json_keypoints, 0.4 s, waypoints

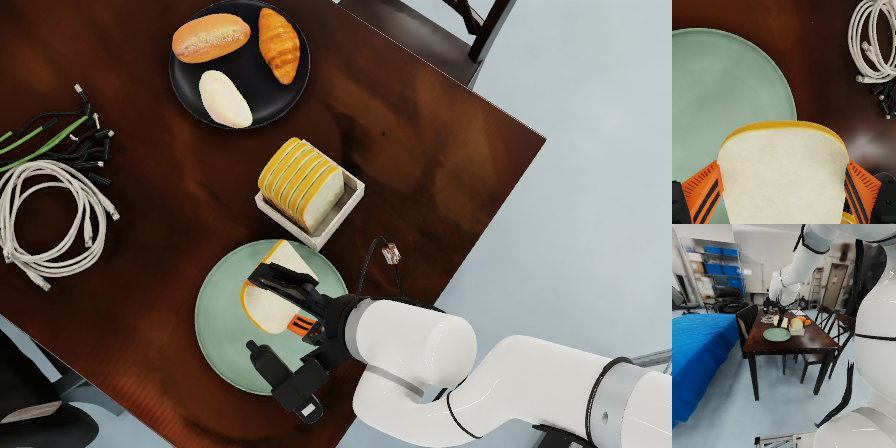R 763 142 147, 66 13 -74, 75 -13 64, 97. Camera 558 249 1429, 15 -20 -97, -81 -58 0
{"arm": {"points": [683.8, 126.8, 235.7, 718.6, 150.0, 108.9, 806.7, 134.3, 184.1]}}

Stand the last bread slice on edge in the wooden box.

{"arm": {"points": [670.3, 84.2, 238.0, 734.9, 127.8, 130.0, 798.5, 68.2, 205.8]}}
